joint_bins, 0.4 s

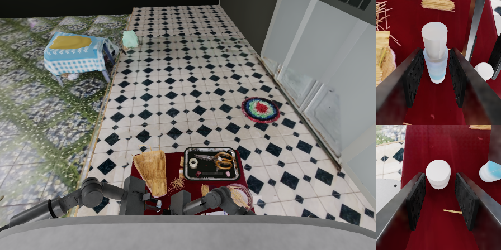R joints 119 -95 -141 -56 59 56 -57, 272 121 18, -5 68 -73, 99 -3 -10, 30. L joints -92 -67 145 -103 -42 52 38, 331 137 53, 2 -67 -74, -99 -10 7, 25. Torso joints 128. Base. Camera 60 -1 910, 67 0 -75, 0 -100 0

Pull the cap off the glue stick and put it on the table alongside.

127 133 128 117 126 133 132 93 129 131 124 121 127 133 128 85 128 128 128 128
